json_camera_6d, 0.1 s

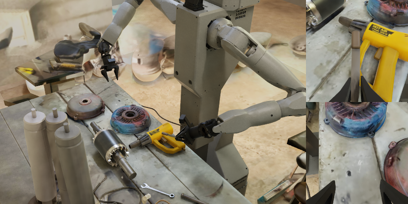R -252 -143 2245, 29 95 -14, -91 23 -35, 59. L 124 180 1810, -75 29 59, 40 -51 76, 13. Camera 1295, 0 -83 -56
{"right": {"position": [-0.252, -0.143, 2.245], "rotation": [0.296, -0.224, -0.928, -0.910, 0.228, -0.345], "gripper": 0.059}, "left": {"position": [0.124, 0.180, 1.810], "rotation": [-0.524, -0.808, -0.267, 0.402, -0.512, 0.759], "gripper": 0.013}}

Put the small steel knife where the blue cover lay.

{"right": {"position": [-0.252, -0.143, 2.245], "rotation": [0.297, -0.224, -0.928, -0.910, 0.227, -0.346], "gripper": 0.060}, "left": {"position": [0.149, 0.197, 1.791], "rotation": [-0.540, -0.789, -0.293, 0.352, -0.528, 0.773], "gripper": 0.000}}
